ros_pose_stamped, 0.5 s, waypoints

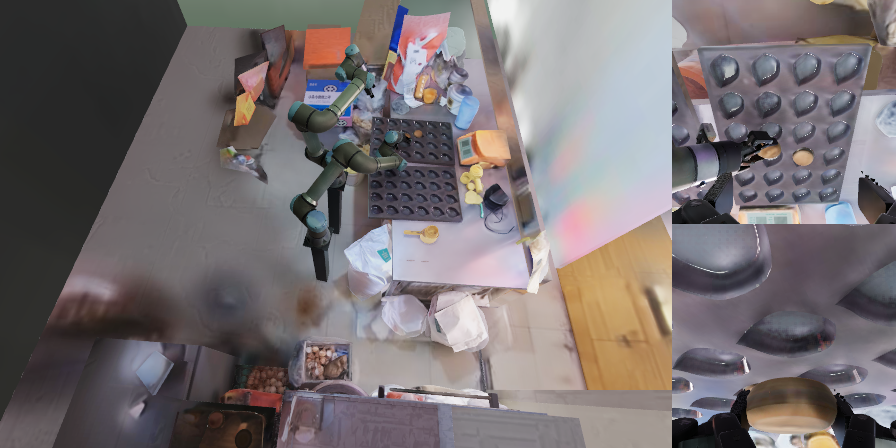R 421 628 96, 35 68 -64, -89 45 0, 59. L 153 648 412, 50 5 -86, -9 100 0, 88. Camera 302 -1030 1828, -10 45 -89, 97 23 0
right_pose: {position: {x: 0.4215, y: 0.6277, z: 0.0958}, orientation: {x: -0.477, y: 0.771, z: 0.220, w: 0.361}}
right_gripper: {position: 0.0591}
left_pose: {position: {x: 0.1528, y: 0.6485, z: 0.4119}, orientation: {x: -0.044, y: 0.965, z: 0.014, w: 0.259}}
left_gripper: {position: 0.0876}

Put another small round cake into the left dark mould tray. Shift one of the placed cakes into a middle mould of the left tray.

right_pose: {position: {x: 0.4224, y: 0.6303, z: 0.0757}, orientation: {x: -0.477, y: 0.771, z: 0.220, w: 0.360}}
right_gripper: {position: 0.0302}
left_pose: {position: {x: 0.1529, y: 0.6485, z: 0.4118}, orientation: {x: -0.044, y: 0.965, z: 0.014, w: 0.260}}
left_gripper: {position: 0.0872}
